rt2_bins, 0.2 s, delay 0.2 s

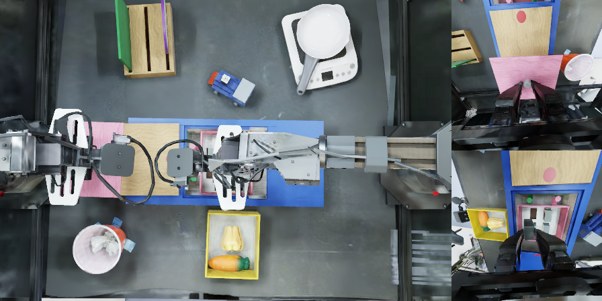R -26 -5 129, -18 18 -97, 98 2 -17, 21. L 6 245 197, 0 -4 -100, -100 3 0, 15. Camera -17 -1 848, 6 -1 -100, 0 -100 1

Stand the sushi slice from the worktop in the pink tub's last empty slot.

0 128 130 120 128 128 128 255 128 128 128 128 128 129 255
